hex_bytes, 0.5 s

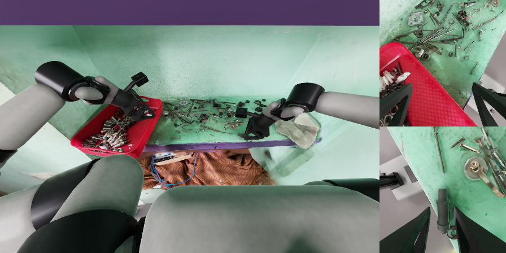R 261 410 341, -25 96 10, 39 1 92, 36. L -168 303 384, 52 75 41, 62 0 -79, 89. Base. Camera 432, 1 72 69, 100 -1 0

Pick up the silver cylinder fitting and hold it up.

7EA8138297FA7FC80EE35800800800800800800028800800800
